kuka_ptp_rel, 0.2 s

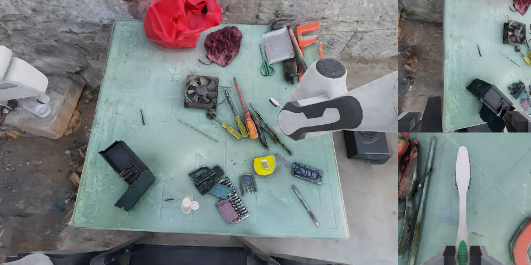R joints 6 28 3 -131 -6 160 14, 523 -340 59, 3 0 -100, 71 -71 2, 12. L joints 16 -26 -18 -145 -28 118 58, 400 361 338, 0 -29 -96, 0 -96 29, 78. Camera 122 -39 860, 38 1 -92, 3 -100 0

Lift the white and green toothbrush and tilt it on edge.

R: PTP_REL {A1 -0.10, A2 0.14, A3 0.07, A4 0.20, A5 0.06, A6 -0.24, A7 -0.12}
R: GRIP(7.1)
